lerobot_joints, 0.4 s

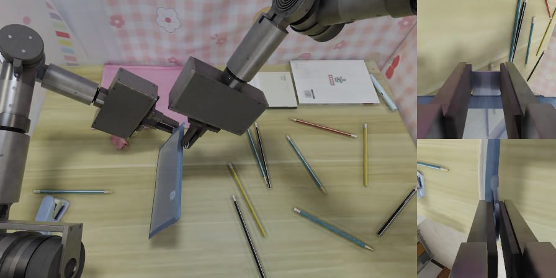R joints -3 105 123 42 0 51 15, 456 104 147, -24 50 -83, -7 -86 -50, 4. L joints -121 -99 91 -77 -49 102 -25, 532 147 85, -8 -81 -58, 14 -58 80, 16. Camera 212 81 586, 49 -4 -87, -4 -100 2
{"right_j1.pos": -3.5, "right_j2.pos": 105.1, "right_j3.pos": 122.8, "right_j4.pos": 41.9, "right_j5.pos": -0.4, "right_j6.pos": 51.4, "right_j7.pos": 15.2, "right_grip.pos": 4, "left_j1.pos": -120.6, "left_j2.pos": -99.3, "left_j3.pos": 91.3, "left_j4.pos": -76.5, "left_j5.pos": -48.5, "left_j6.pos": 101.7, "left_j7.pos": -24.9, "left_grip.pos": 20}

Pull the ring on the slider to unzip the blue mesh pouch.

{"right_j1.pos": -1.0, "right_j2.pos": 103.4, "right_j3.pos": 125.1, "right_j4.pos": 50.1, "right_j5.pos": -2.6, "right_j6.pos": 46.2, "right_j7.pos": 17.3, "right_grip.pos": 0, "left_j1.pos": -120.6, "left_j2.pos": -99.3, "left_j3.pos": 91.3, "left_j4.pos": -76.5, "left_j5.pos": -48.6, "left_j6.pos": 101.7, "left_j7.pos": -25.0, "left_grip.pos": 0}
